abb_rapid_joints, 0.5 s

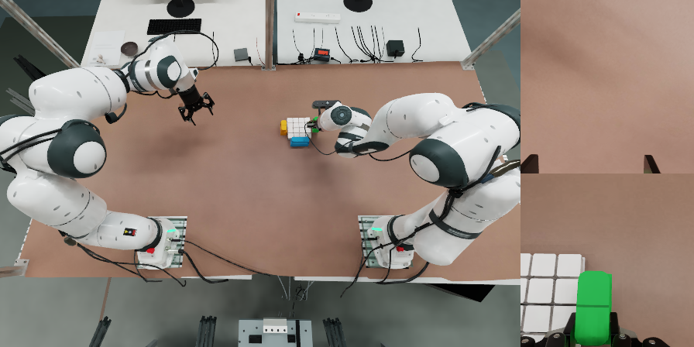R joints 50 23 -23 -133 -42 174 72, 526 -242 76, 42 0 -91, -1 -100 0, 31. L joints -7 14 -10 -112 -15 113 -44, 496 310 202, -29 -20 -94, 56 -83 0, 89. Camera -46 36 1054, 31 2 -95, -1 -100 -2
T_ROB_R: MoveAbsJ [49.8,22.9,-23.2,-132.5,-42.1,174.2,71.6], vmax, fine, tool0;
T_ROB_R: g_MoveTo 31.3;
T_ROB_L: MoveAbsJ [-6.7,14.4,-9.7,-112.4,-14.8,112.6,-43.8], vmax, fine, tool0;
T_ROB_L: g_MoveTo 89.4;

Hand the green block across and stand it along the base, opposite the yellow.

T_ROB_R: MoveAbsJ [50.7,27.5,-24.6,-130.8,-42.9,177.3,73.6], vmax, fine, tool0;
T_ROB_R: g_MoveTo 0.0;
T_ROB_L: MoveAbsJ [-6.8,14.8,-9.7,-112.0,-14.8,112.6,-43.9], vmax, fine, tool0;
